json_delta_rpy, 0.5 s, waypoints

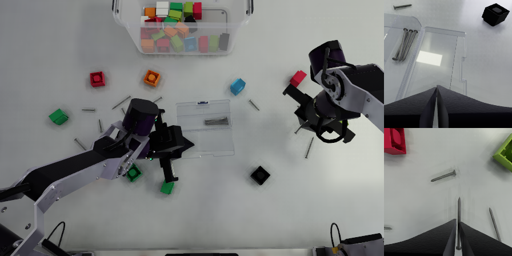R 297 -248 47, 0 0 -100, -69 -72 0, 2. L 262 22 14, 14 -68 -72, -98 -18 -2, 0. Camera 119 6 751, 24 1 -97, -3 -100 -2

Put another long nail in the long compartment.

{"right": {"position": {"x": 3.7, "y": 42.0, "z": 12.7}, "rotation": {"roll": 0.0, "pitch": -0.1, "yaw": 29.5}, "grip": 0.00}, "left": {"position": {"x": -3.3, "y": 4.3, "z": -5.8}, "rotation": {"roll": 1.2, "pitch": 1.0, "yaw": 0.5}}}
